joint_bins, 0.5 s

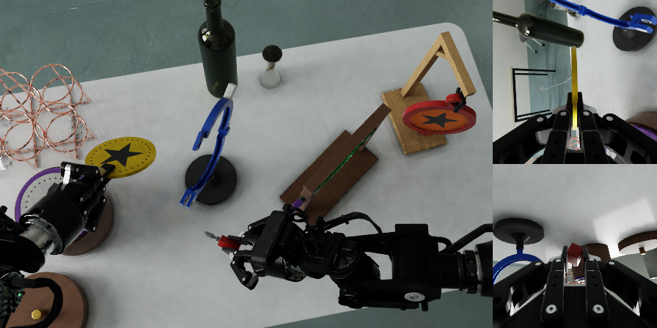R joints 57 -16 4 97 -98 23 -21, 326 42 112, 32 64 -70, -83 54 12, 21. L joints -36 55 -47 -101 -2 8 30, 457 228 241, 68 -44 -59, -64 5 -77, 7. Camera 202 34 1011, 29 -4 -96, -14 -99 0

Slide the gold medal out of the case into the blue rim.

128 128 128 128 128 128 128 0 106 113 170 147 198 106 107 0
